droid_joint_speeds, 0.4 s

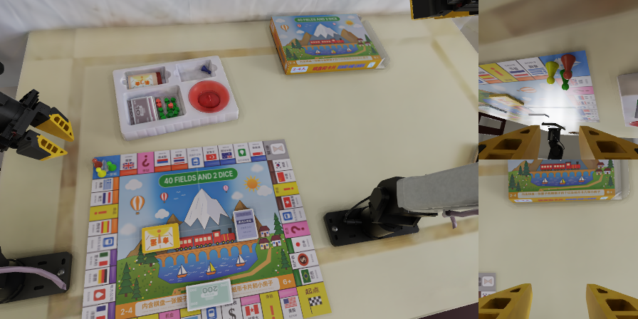R joints -13 78 97 -83 -5 -12, 279 -400 301, 46 -1 -89, -1 -100 1, 37. L joints -1 94 59 -71 37 -70, 217 248 91, -22 -59 -78, 96 -29 -6, 26. Camera -78 6 558, 43 -16 -89, -16 -98 10

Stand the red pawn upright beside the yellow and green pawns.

[0.00, 0.00, 0.00, 0.00, 0.00, 0.00, 0.61, 0.09, 0.01, 0.26, -0.31, -0.03, 0.11, 0.72]
